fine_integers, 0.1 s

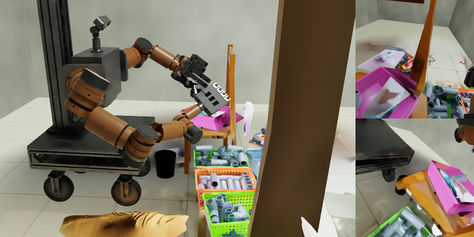R 519 -51 443, -40 79 -47, -92 -37 16, 59, tips -94 -72 151, -110 -133 155, -85 -150 152, -37 -90 43, -19 -109 35. L 511 -12 497, 66 -2 -75, 58 -63 52, 28, tips -96 76 148, -98 117 149, -63 118 142, -36 90 43, -18 109 35. Camera 568 -1835 973, -10 93 -34, 99 11 0
51934,-5072,44338,-18908,14120,12673,5855,-9437,-7192,15065,-10985,-13323,15466,-8464,-15025,15248,-3729,-9041,4264,-1878,-10901,3516,51090,-1226,49693,24159,11425,8929,2795,-9579,7563,14755,-9764,11719,14875,-6251,11841,14218,-3636,9010,4321,-1828,10905,3517

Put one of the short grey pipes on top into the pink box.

52136,-5462,44651,-18913,14132,12652,5811,-9438,-7197,15060,-11047,-13408,15494,-8533,-15113,15248,-3748,-9054,4231,-1880,-10906,3519,51144,-1148,49900,24140,11422,8959,2647,-9574,7539,14777,-9732,11696,14920,-6251,11842,14218,-3659,9034,4303,-1835,10918,3522
